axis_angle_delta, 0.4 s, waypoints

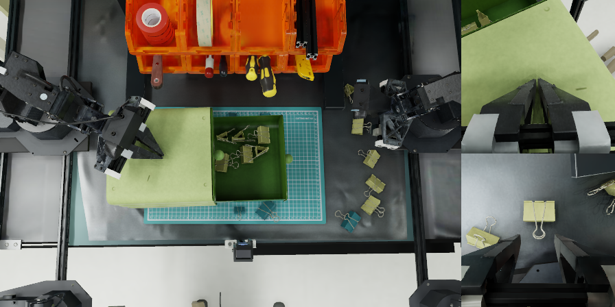R -30 -325 60, 2 17 -99, 99 -15 -1, 35. L -138 164 237, -31 -68 -67, -91 41 0, 0. Camera -275 24 1008, 18 0 -98, -1 -100 0

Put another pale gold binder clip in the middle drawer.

right position: 0.1 0.0 -1.1; rotation: -0.67 -0.16 -0.72 0.4; gripper: 3.1
left position: 0.1 0.3 -1.0; rotation: 0.94 -0.35 -0.02 2.1
